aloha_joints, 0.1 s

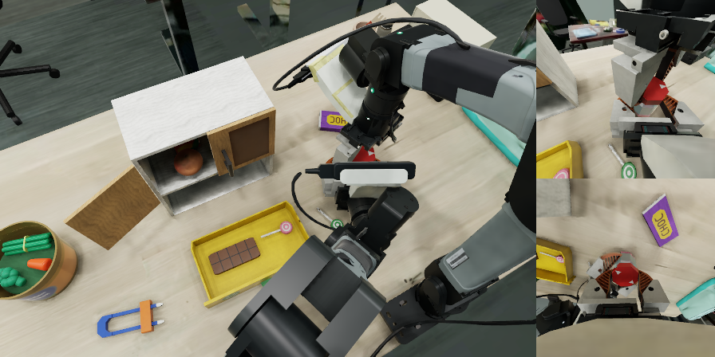R joints -4 97 71 -65 0 -22, 294 -271 78, -1 0 -100, 30 -95 0, 63. L joints -72 138 79 34 -40 -18, 299 -272 29, 83 -45 -33, -48 -88 0, 63. Camera 66 58 659, 41 -21 -89, -46 -89 0
[-1.252, 2.412, 1.374, 0.591, -0.698, -0.309, 0.58, -0.074, 1.684, 1.247, -1.142, 0.000, -0.376, 0.58]

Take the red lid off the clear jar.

[-1.252, 2.412, 1.374, 0.591, -0.700, -0.309, 0.44, -0.072, 1.684, 1.275, -1.165, 0.002, -0.386, 0.44]
